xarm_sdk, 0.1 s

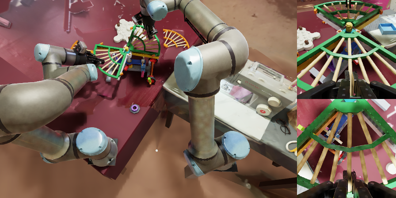R 614 68 219, 5 -4 -100, 84 54 2, 8. L 443 330 193, 42 -61 -67, -84 -55 -3, 8. Camera -198 44 975, 47 3 -88, 3 -100 -1
right.set_servo_cartesian([613.5, 68.2, 218.7, 178.9, 3.6, 122.9])
right.set_gripper_position(81)
left.set_servo_cartesian([442.9, 329.5, 193.3, -177.8, -47.6, -58.5])
left.set_gripper_position(76)

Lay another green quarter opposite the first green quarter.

right.set_servo_cartesian([613.6, 68.3, 216.0, 178.9, 3.6, 122.9])
right.set_gripper_position(0)
left.set_servo_cartesian([442.9, 329.6, 193.4, -177.7, -47.6, -58.7])
left.set_gripper_position(4)
